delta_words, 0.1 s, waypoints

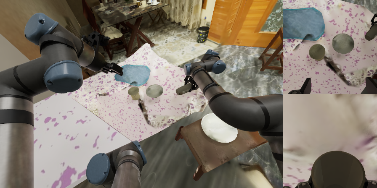R 235 751 629, -48 86 -19, 35 -1 -94, 67. L -199 326 434, 21 87 45, 91 0 -42, 87. Camera 785, -15 75 64, 98 20 0

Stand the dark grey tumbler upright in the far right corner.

R left 1 up 16 tipright 1 close 40
